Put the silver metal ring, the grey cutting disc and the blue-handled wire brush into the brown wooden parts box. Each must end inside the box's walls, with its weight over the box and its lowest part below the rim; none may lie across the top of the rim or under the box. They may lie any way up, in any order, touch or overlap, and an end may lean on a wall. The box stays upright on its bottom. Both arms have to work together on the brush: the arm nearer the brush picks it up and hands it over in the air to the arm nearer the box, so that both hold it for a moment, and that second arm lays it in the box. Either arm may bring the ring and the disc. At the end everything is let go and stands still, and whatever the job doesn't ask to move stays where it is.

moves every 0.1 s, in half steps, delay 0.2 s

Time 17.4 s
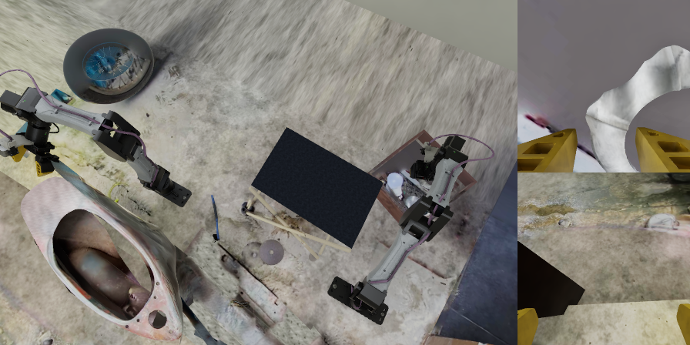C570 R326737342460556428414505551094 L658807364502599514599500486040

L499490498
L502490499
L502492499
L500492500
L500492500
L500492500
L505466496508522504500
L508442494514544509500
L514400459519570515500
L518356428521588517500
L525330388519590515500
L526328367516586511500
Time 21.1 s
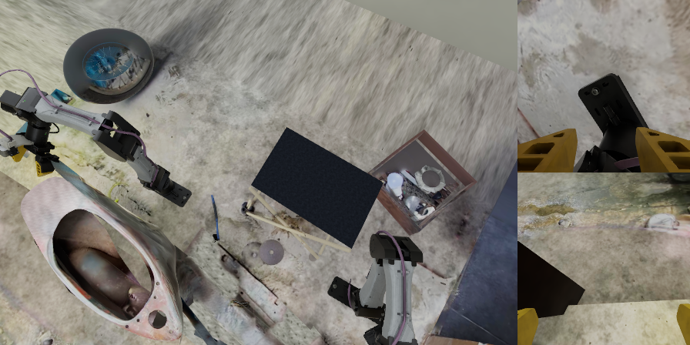C570 R326737342460556428414505551094 L595780227529595514417532455040

L420504524499598508540
L414504538509598508536
L409504549515598506516
L394504569520594507508
L378504581522588509500
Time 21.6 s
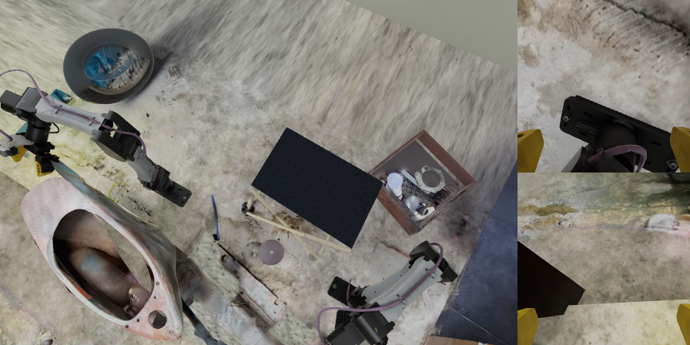C570 R326737342460556428414505551094 L575779229521596483407526528090

L361510599523568517500
L354516612525548523500
L348524621528526527500
L346528625529510531500
L347532629530496533500
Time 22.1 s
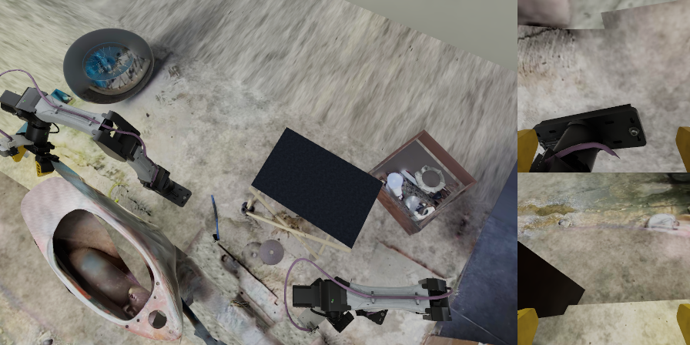C570 R326737342460556428414505551094 L553780244513598484436521574094

L348536631533488533500
L352546633531482527500
L357554632527478522500
L379562615518474514500
L399566598512472509500
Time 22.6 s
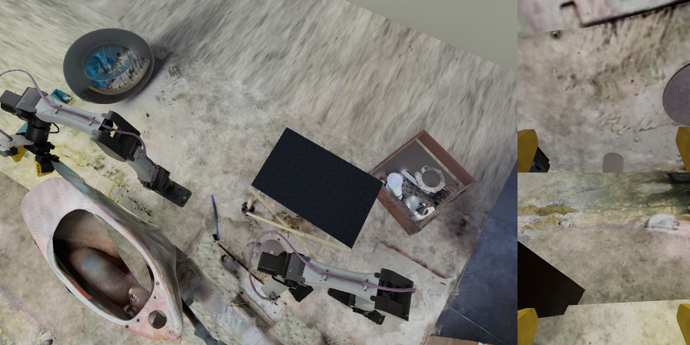C570 R326737342460556428414505551094 L525790267503600496439505579094

L434556565507474502500
L460546543503476500500
L482520526503484500500
L493502518504490502500
L495490514505496504500
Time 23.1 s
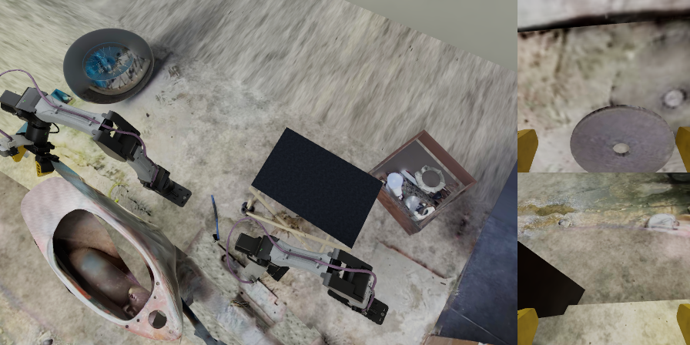C570 R326737342460556428414505551094 L507806282502600499427502569094

L499488511505498504500
L500488510
L500488510
L500488510
L500488510
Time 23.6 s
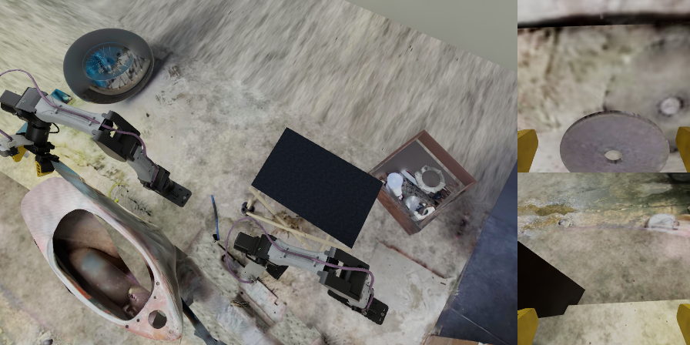C570 R326737342460556428414505551094 L506807283502600499425502566094

L500488510
L502488509
L500488510
L500488510
L502488509
L500488510
L500488510
L502488509
L502488509
L502488509
L502488509
L502488509
L502488509
L502490509
L500490507
L499490506
L500492503
L498492501
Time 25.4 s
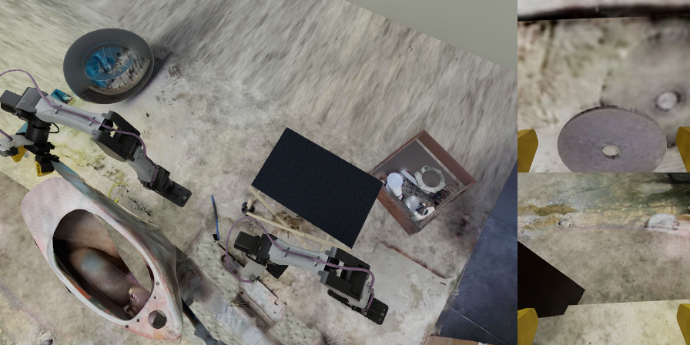C570 R326737342460556428414505551094 L507807284502600500425501566094

L498496501
L497500502
L496506501
L497512502
L500514500
L502520499
L506526498
L509526496
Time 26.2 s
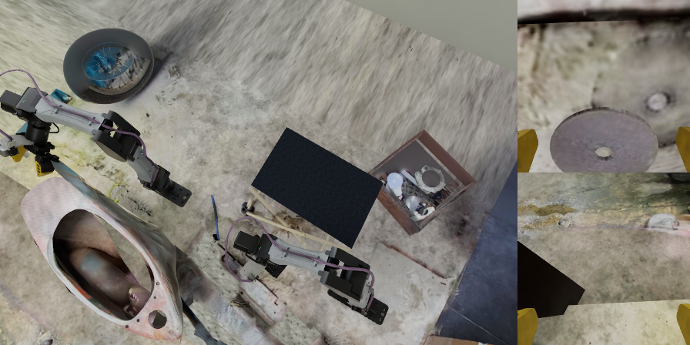C570 R326737342460556428414505551094 L505807285499600502425498566094

L514532495498500494500
L514536495497500492500
L514536495497500492500
L514536495497500492500
L514536495498500494500
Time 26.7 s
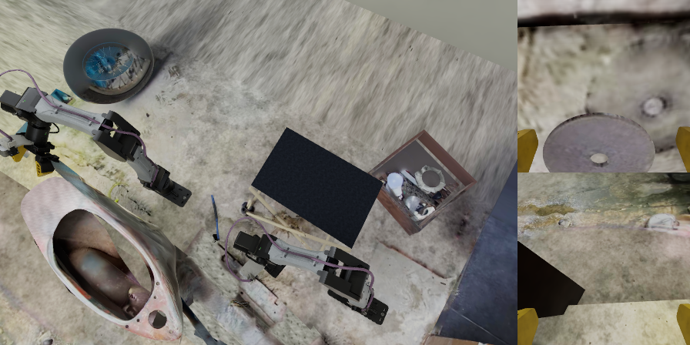C570 R326737342460556428414505551094 L504808285498600502425497566094

L515534493498500494500
L515536493498500494500
L500500500500500500500
hold
L500498500
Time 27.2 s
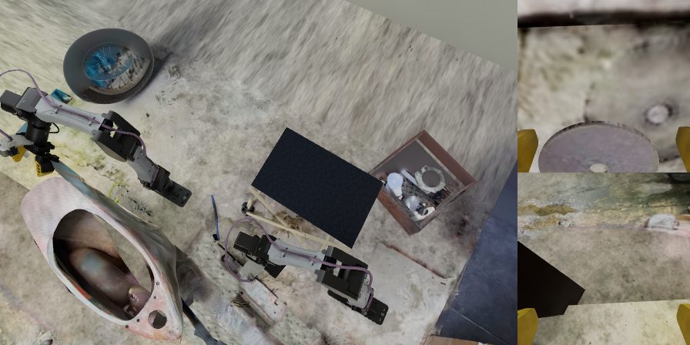C570 R326737342460556428414505551094 L504810285498600502425497566094

hold
L517508502498500494500
L534518504494500489500
L535522503494500489500
L542524508494500489500
L544528509494498489500
L547528512496498488500
L544526509496498488500
L540524507497498487500
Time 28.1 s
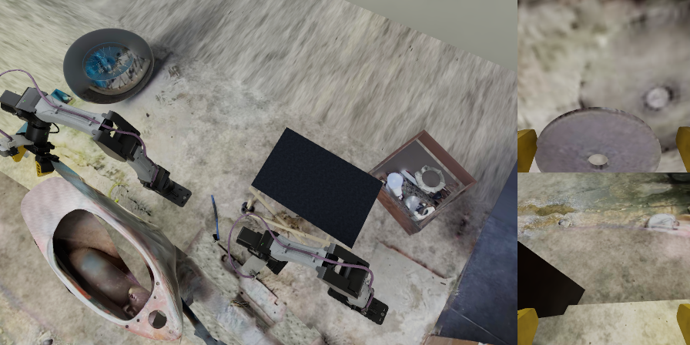C570 R326737342460556428414505551094 L506810287498600501426498567094

L542522506499498488500
L544522509499498488500
L544522509499498488500
L543520510499498488500
L536524505499498488500
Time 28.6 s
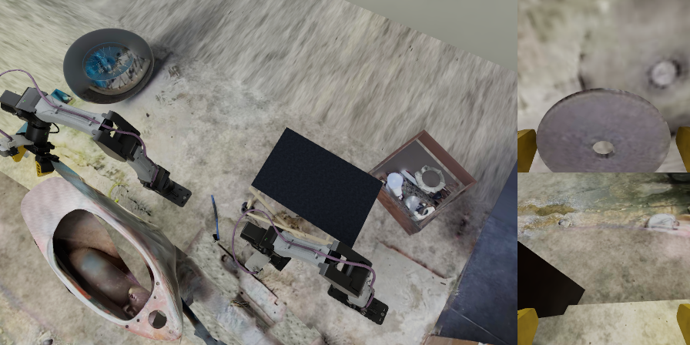C570 R326737342460556428414505551094 L509810290498600500426499567094

L534524502499498488500
L529522498499498488500
L528522497499498488500
L528522497499498488500
L500500500500500500500
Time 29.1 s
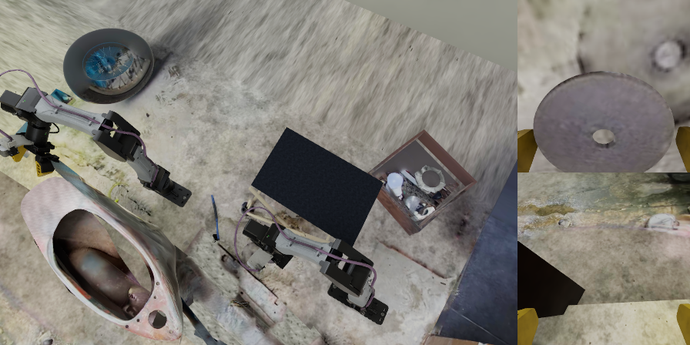C570 R326737342460556428414505551094 L511810292498600500425499567094

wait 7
L500500500500500500482
L500500500500500500482
L500500500500500500487
L500500500500500500488
L500500500500500500488
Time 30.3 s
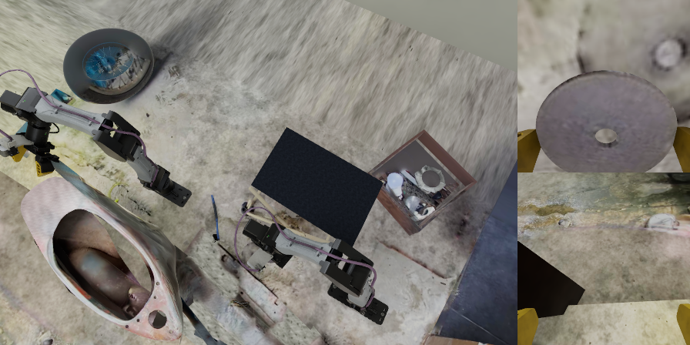C570 R326737342460556428414505551094 L511810292499600500425499566089

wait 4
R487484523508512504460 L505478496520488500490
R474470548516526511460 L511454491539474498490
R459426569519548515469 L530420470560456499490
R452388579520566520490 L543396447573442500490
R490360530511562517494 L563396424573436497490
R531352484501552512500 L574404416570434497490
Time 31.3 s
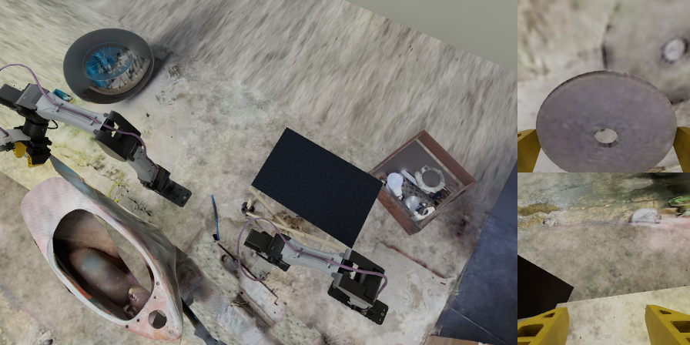C570 R323733349450559437421500562049 L513803288497598518417487554089

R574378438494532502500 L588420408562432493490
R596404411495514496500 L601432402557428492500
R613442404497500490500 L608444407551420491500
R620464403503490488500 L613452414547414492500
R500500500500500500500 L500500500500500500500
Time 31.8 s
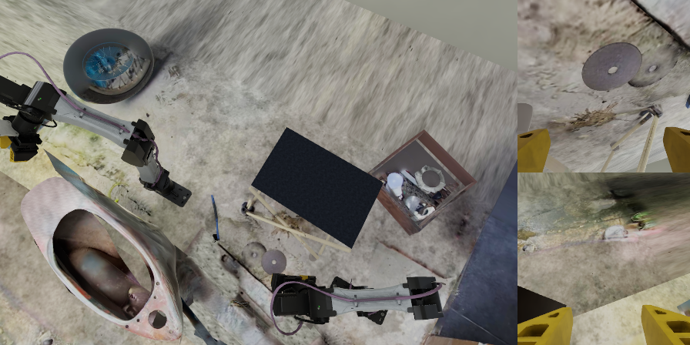C570 R332708340434556449435492575046 L526783264472584547405469497077

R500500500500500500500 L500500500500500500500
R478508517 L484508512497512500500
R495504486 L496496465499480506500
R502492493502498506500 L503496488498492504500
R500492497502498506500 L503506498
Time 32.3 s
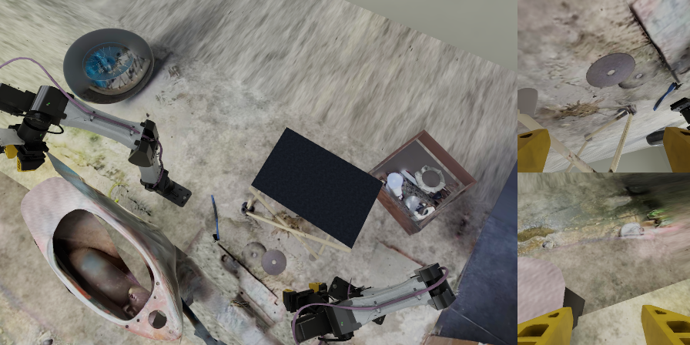C570 R339707334438558446432496573046 L531779257462580547408470477077

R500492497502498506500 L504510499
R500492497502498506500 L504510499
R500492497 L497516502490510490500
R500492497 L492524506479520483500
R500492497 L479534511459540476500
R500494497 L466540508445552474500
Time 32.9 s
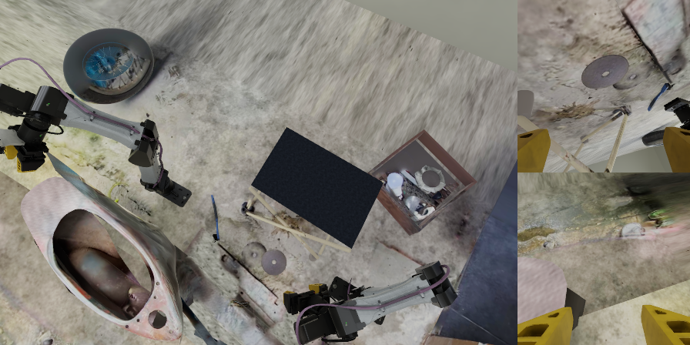C570 R339707334439558446432496573046 L531778256461580546408468476077

R500494500 L453546511434564480500
R498494501 L446550509431568485500
R497498502 L438554515437576493518
R496498501 L429558519443582498518
R496498501 L424560526454586505510
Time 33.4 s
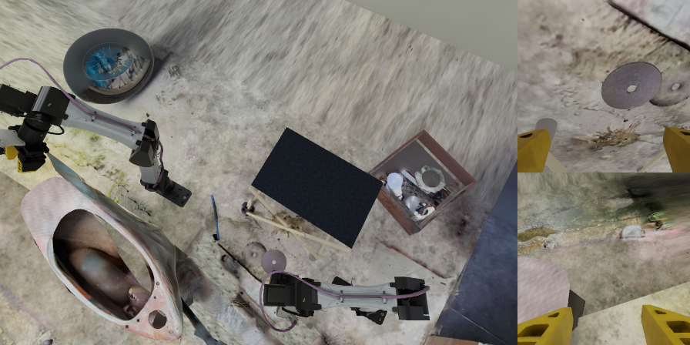C570 R340706333438557446431495572046 L523787266493596528404485525081

R496498501 L419560532460588510500
R496498501 L428556525470582510500
R496498501 L439554516477576510500
R497498502 L458546502483560508500
R497498502 L474540495486548505500
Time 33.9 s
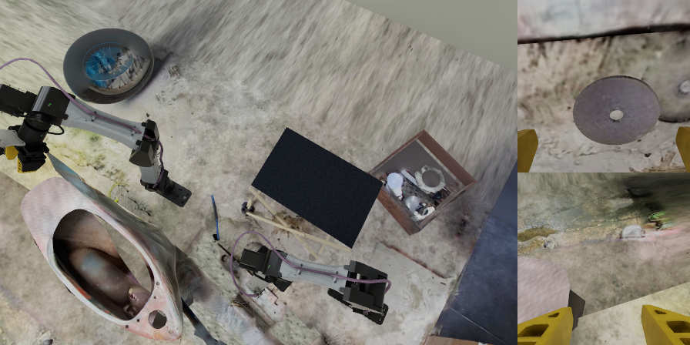C570 R339706333438557446431494572046 L511799276501600507431496572094

L481526492488530504500
L486516491491518504500
L491510492492510503500
L493508490494506502500
L496508491493504500500
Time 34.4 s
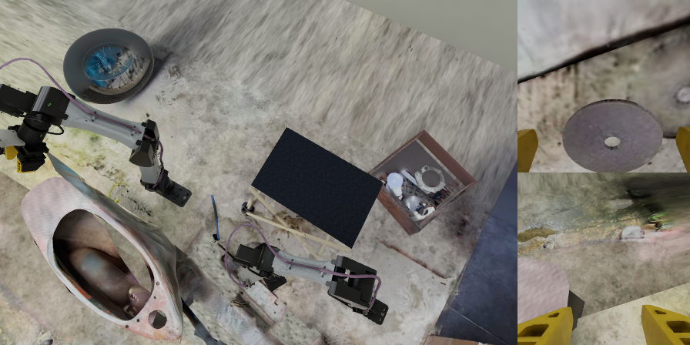C570 R339706333438557446431494572046 L507804276500600503448498586094

L496508491494504499500
L496508491494504499500
L496508491494504499500
L496508491494502499500
L496508491494502499500
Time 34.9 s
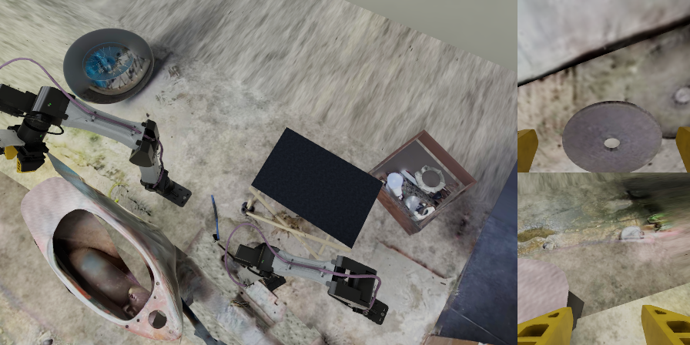C570 R339706333438557446431494572046 L507804276500600502450498586094

L496508491494502499500
L496508491494502499500
L496508491494502499500
L496508491494502499500
L497506492
L498504494
L498500497
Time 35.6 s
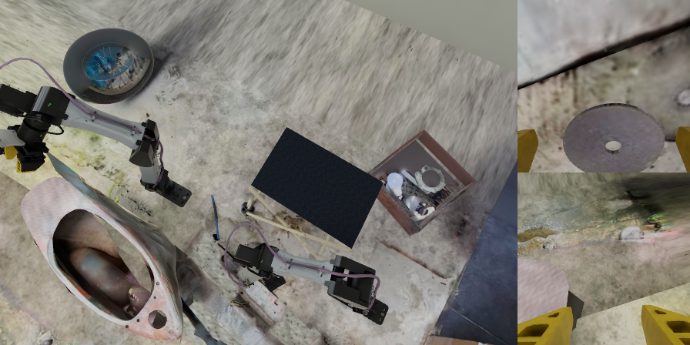C570 R339706333438557446431494572046 L507805276500600501450499587094

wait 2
L498502501
L499504506
L499506511
L498508514
L499512511
L498514507
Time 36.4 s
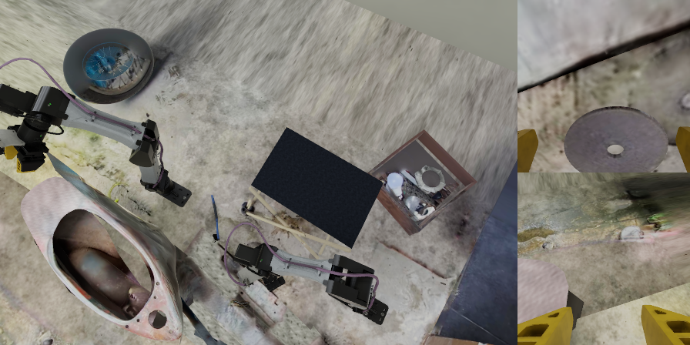C570 R339706333438557446431493572046 L507806276501600500452500587094

L497516502
L501520502
L503522500
L507522500
L510526497
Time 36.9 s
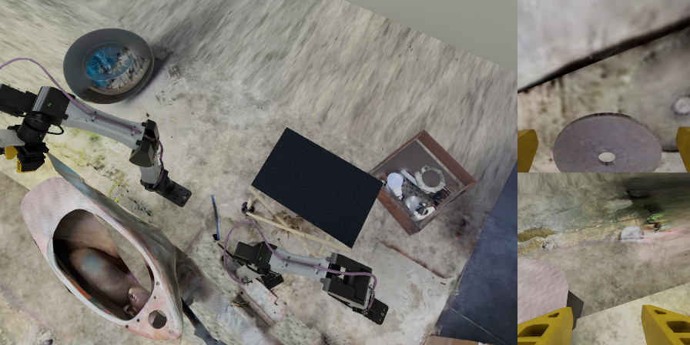C570 R339706333438557446431493572046 L505807278499600500452499588094

L512528496
L510528497
L510528497
L510528497
L500500500500500500500
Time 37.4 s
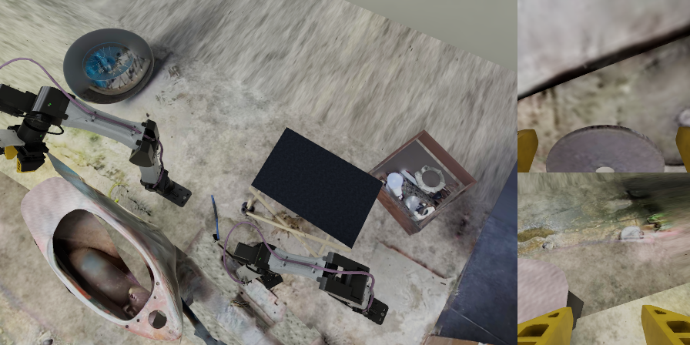C570 R339706333438557446431493572046 L505810278499600501452499588094

L500500500
L500498500
hold
hold
hold
hold
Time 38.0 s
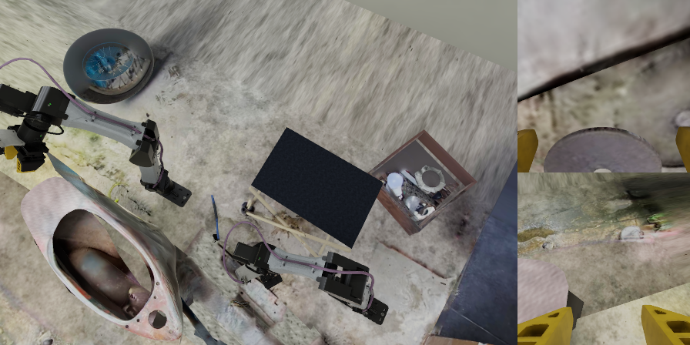C570 R339706333438557446431493572046 L504810278498600501452499588094

L524508502500502493500
L541518504499502488500
L548522504497502487500
L556524507499502488500
L560522509499500488500
L567522512500500487500
L560520509501498484500
L558518506501498484500
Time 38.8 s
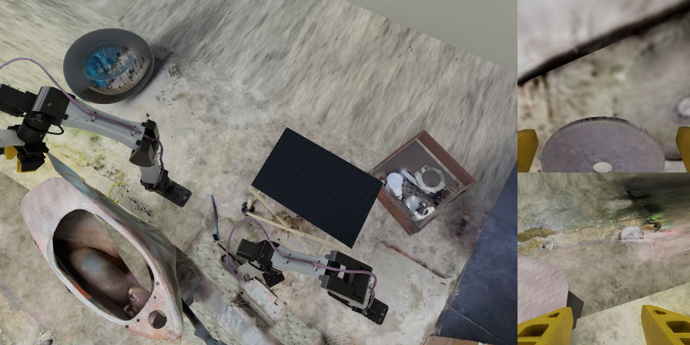C570 R339706333438557446431493572046 L507810279497600499454500589094

L558516506501498484500
L562516508501498484500
L562516508501498484500
L560512507501498484500
L555512503501498484500
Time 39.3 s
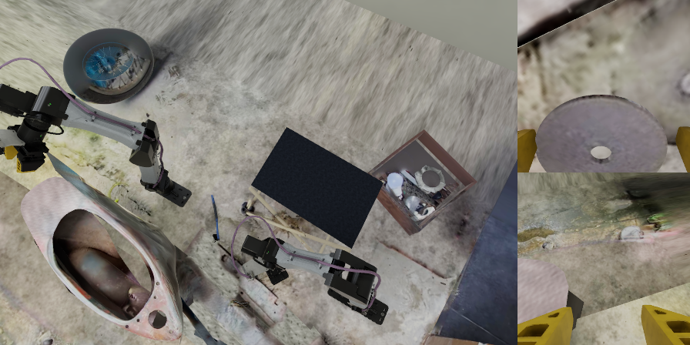C570 R339706333438557446431493572046 L510810281497600499454500589094

L551512501501500484500
L546512498501500484500
L545514496501500484500
L545514496501500484500
L500500500500500500500
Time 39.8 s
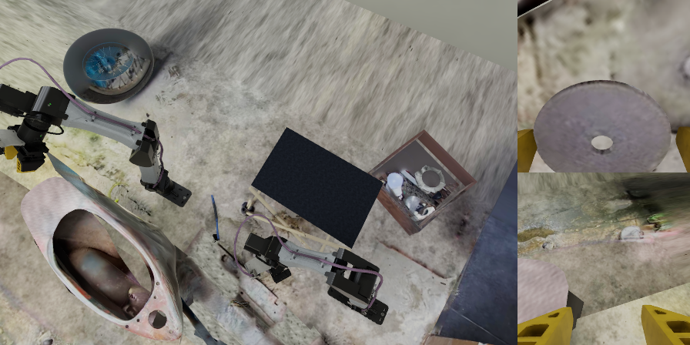C570 R339706333438557446431493572046 L512810283497600499453500588094

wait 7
L508500504
L513504507
L516504508499500498500
L516506508
L514510502
L512512496499498498482
L512514496499498498482
L512514496499498498489
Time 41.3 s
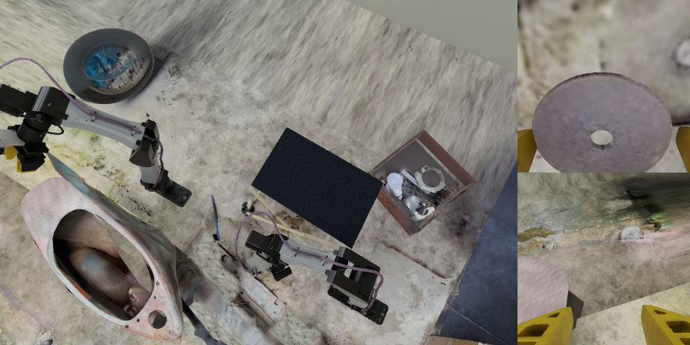C570 R339706333438557446431493572046 L513810284497600499454500589091

L512514496499498498490
L512514496499498498490
L512514496
L512512496
L512510496
L512510496
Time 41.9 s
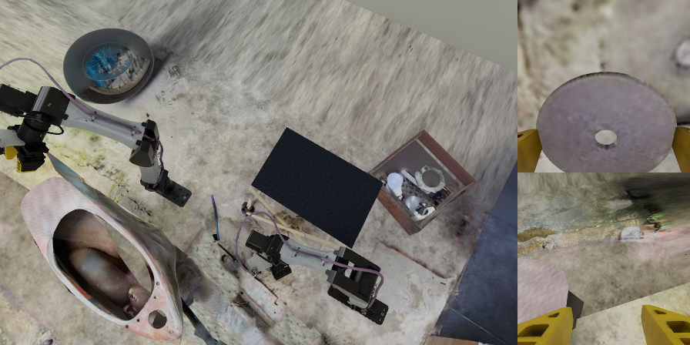C570 R339706333438557446431493572046 L513810284497600499454499589087

L500500500500500500490
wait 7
R523496480502496499500 L503480498517484499490
R548492461504490499500 L509458496537466499490
R591488431509476498500 L525424486562442498490
R623486414510468497500 L533394477579426498490
R641488407510458497500 L546380465586416497490
R644496412512454496500 L562384455588414493490
R640506420512450493500 L579400442583410487490
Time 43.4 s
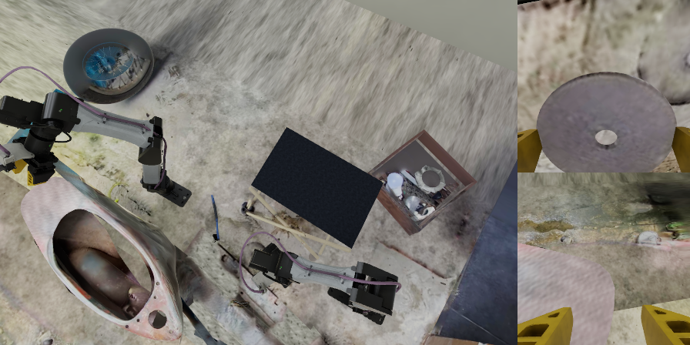C570 R352703320446558439420488559046 L516800278493597524431478569087

R637512425514446492500 L588408438578408483490
R633518434515442493500 L589416439575406486490
R633520441516440498500 L592420442571404488490
R634522455517438502500 L590428449562402495490
R634524465515438506500 L585430453553402500490
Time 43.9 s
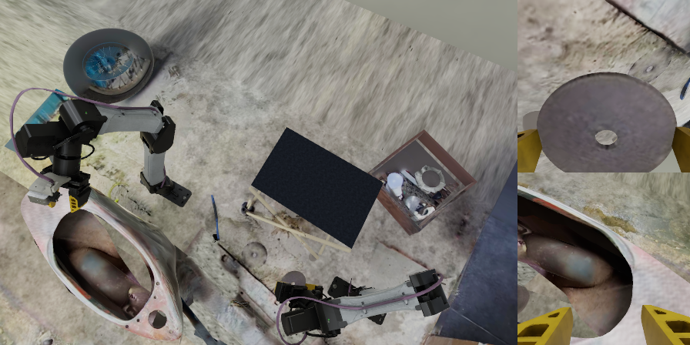C570 R382703301478563425402485516046 L529782259466579550408462497087

R633528484517438509500 L586434444523410500490
R633532496517440512500 L588440430498418494490
R631536513517442512500 L600446416468448474490
R626542527517444512500 L614454405448472454490
R620550544519452508500 L638476410449498430490
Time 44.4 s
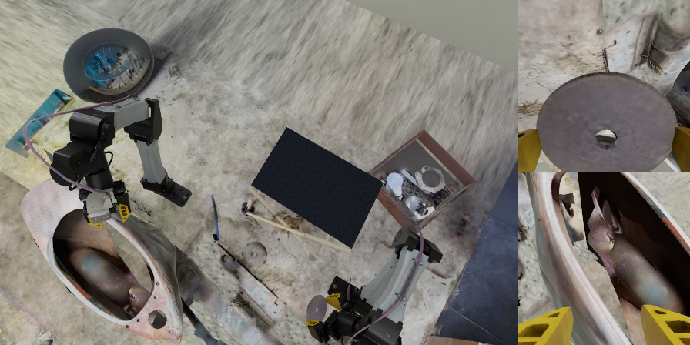C570 R410706293511568427408480467046 L544772241436572529432466435087

R615558555520456507500 L657494415458510416490
R602580561529470505500 L679514441483516412490
R589598558535484506500 L692524461501518416490
R570622542543508510500 L694522503516506432490
R557636529547524515500 L687516533521496446490
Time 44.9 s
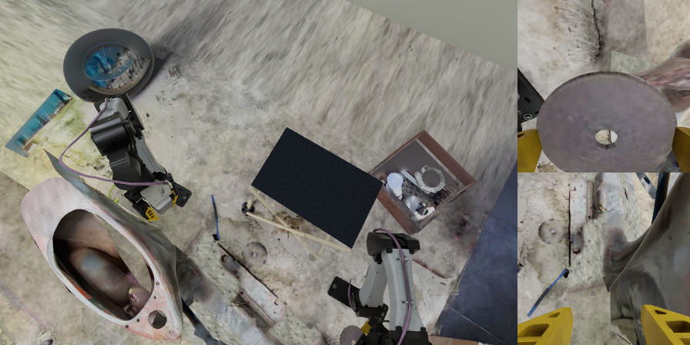C570 R441718304536579451436483425046 L572767219469595496432476431087

R545646516545540516500 L662498567514476462490
R540652510542550518500 L638486588505462471490
R536656505539556518500 L610478607503450478490
R535654503535558516500 L592476616503444480490
R534656502531560514500 L580476628508444484490
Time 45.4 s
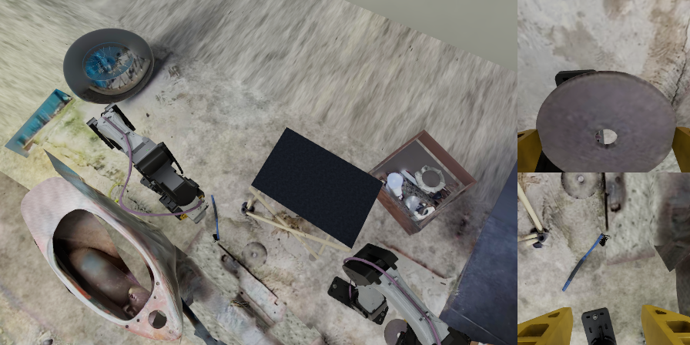C570 R452748313522595477431499428046 L606771226495600504451501413087

R534658504525558513500 L575478637514444489490
R532658506521558511500 L571482649519448495490
R531658504519558511500 L573486658521450501490
R525642503514554509500 L575492667518452501490
R521626501510550507500 L576492671516452498490
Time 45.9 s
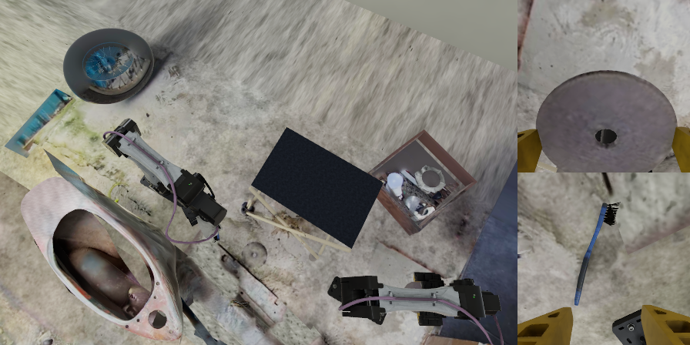C570 R456777315504600494413500450046 L620768251497600507497507400087

R517594499504540502500 L575490674513454490490
R512572499501532502500 L575490677512456486490
R507542500500522500500 L573494678512458483490
R502524503501514502500 L569496679514458482490
R498512507502508503500 L569498679517458479490
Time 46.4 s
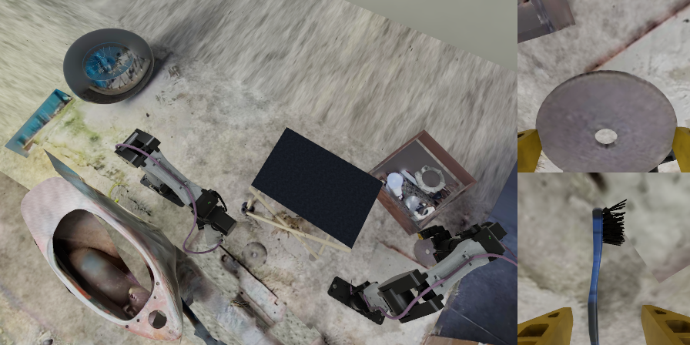C570 R459801315498600501403499476046 L636770288488599509540513409087

R490510510505504506500 L567498680517456477490
R487510513503504508500 L563504681521454474490
R487510513504502509500 L560508681521454471490
R485510514504502509500 L555520677523450470490
R484510512504502509500 L552530677523450470490
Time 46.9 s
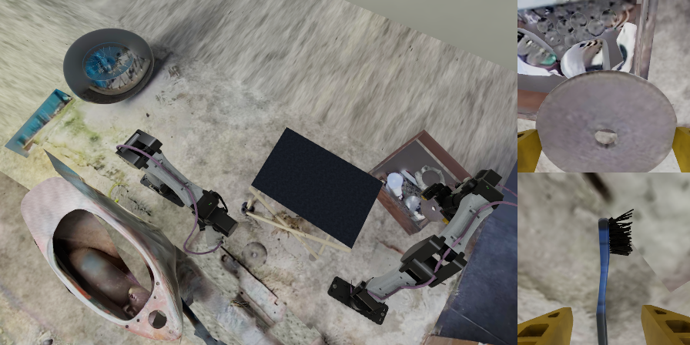C570 R461802315500600500402500480046 L648773321494599514563514424087

R484510512504502509500 L544558666519446473490
R484510512504502509500 L533580656516442475490
R484510512504502509500 L522600617504444479490
R484510512504502509500 L514608587498446481490
R486510511504502509500 L507586552495456484490
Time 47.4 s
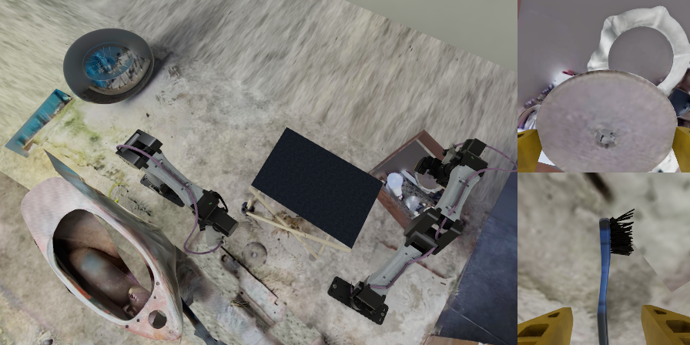C570 R461802315500600500402500480046 L656788356499597522587511452087

R487506510503500508500 L507560532493464485490
R489502506 L508520524499478486490
R491500504 L509502521503486488490
R491500504 L504502512502492493490
R491500504 L501502512502494496490
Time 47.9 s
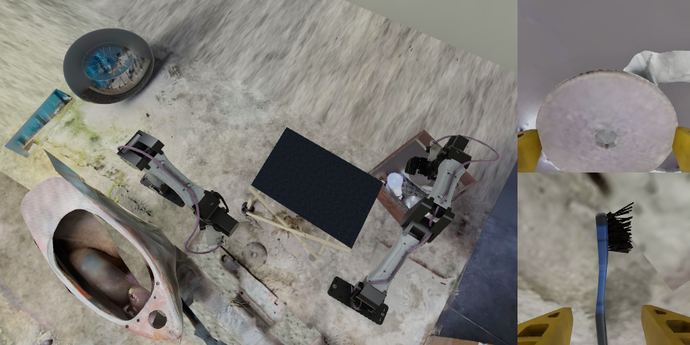C570 R460803316499600501402499481046 L657803364500598518596505472087

R491500504 L501502512
R491500504 L501502512
R492500503 L500502510
R493500500 L499502508
R496500501 L499502508
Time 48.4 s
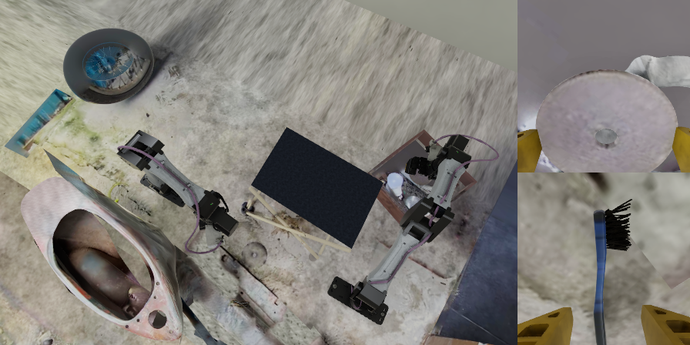C570 R460803316498600502402498481046 L658803364501598518597504475087

L499502508
L499502508
L499502508
L499502508
L499502508
L499502508
L499502506
L499502506
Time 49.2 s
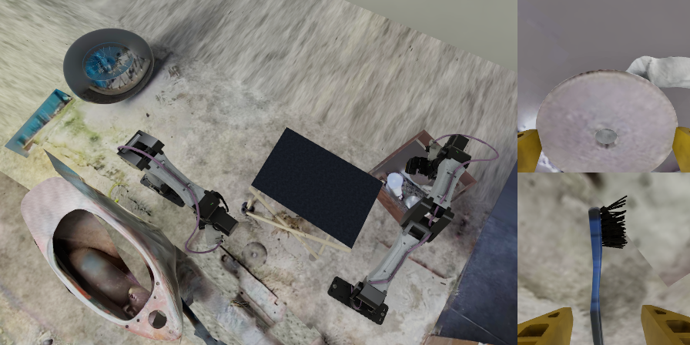C570 R459803316497600502402497480046 L658803365501598518597503475087

L500502503
hold
L500502503
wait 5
L500502503502500499514
L500502503502500499508
L498502501500500500507
L498502497
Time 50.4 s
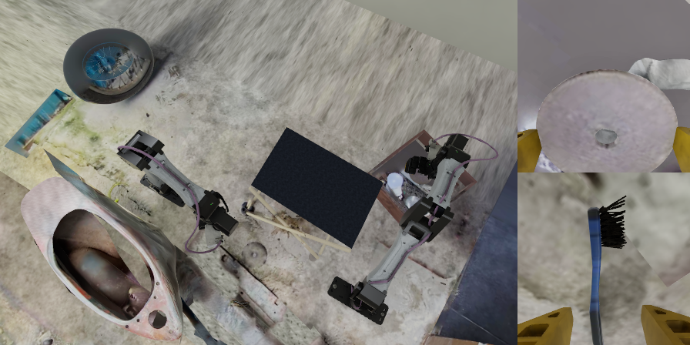C570 R459803316497600502402497480046 L658803366502598519597503476091

L496502495
L499498496
L499494496
L499490496
L499490496
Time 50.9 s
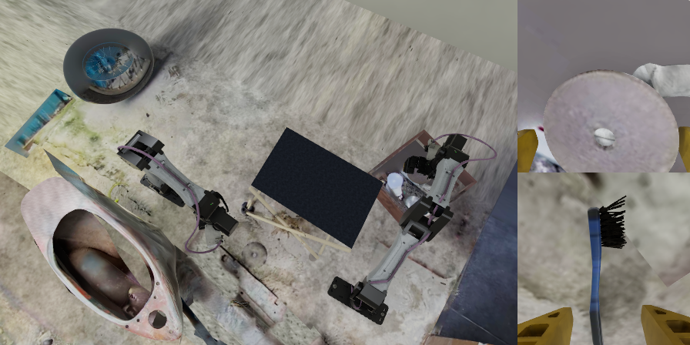C570 R459803316497600502402497480046 L658805366502598518597503476094

L499490496
L498490497
L499490496
L499490496
L499490496
L498490494
L499490496
L498492494
L498492494
L498492494
L498492494
L498492494
L498492494
L498492494
L498492494
L498492494
L498492494
L498492497
L499492496
L499492498
L500492500
L500490500
R504502495 L500492500
R506504491 L500490500
R510506487500502500500 L501490502
R512508483 L501490502
R512514483 L501490502
R515514483 L501490502
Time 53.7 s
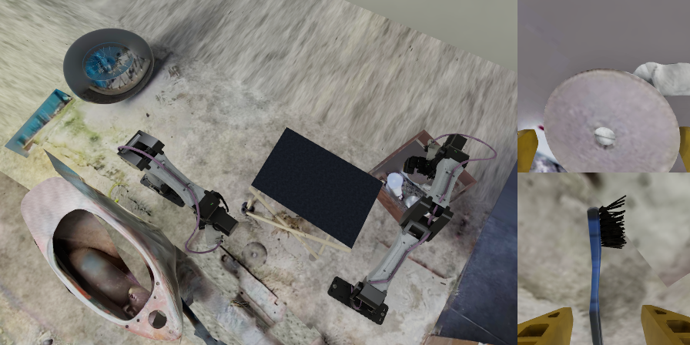C570 R459804316496600502402496480046 L657805366502598518597503476094

R517512482496502495500 L501490502
R513516485 L501490502
R510520487 L501490502
R507520490 L501490502
R504524492 L501490502
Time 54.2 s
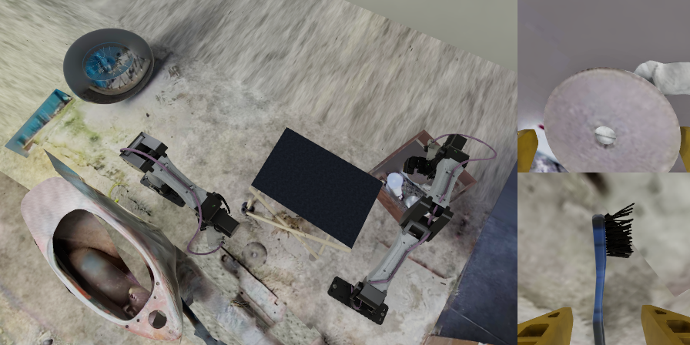C570 R460806315496600502402497480046 L657805366501598518597503476094

R504524492 L501490502
R502524493 L501490502
R502524493 L501492502
R504526492 L501492502
R504524492 L501492502
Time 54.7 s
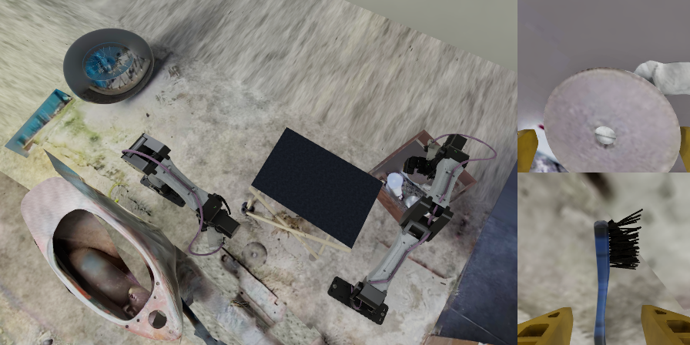C570 R460808315497600502402497480046 L657805366501598518597503476094

R504524492 L501490502
R502524493 L500492500
R500500500500500500500 L501492502
L501490502
R499498498 L501492502
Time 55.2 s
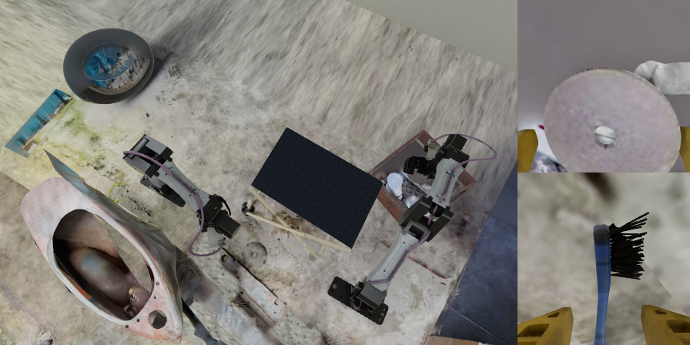C570 R460810315496600502402497480046 L657805366501598518597503476094

L501492502
R500498497499502498460 L501490502
R500498497499502498460 L501490502
R500496497499500498473 L501492502
R500498497500500500489 L501492502
R500496497499500498490 L501490502
R500498497499500498490 L501490502
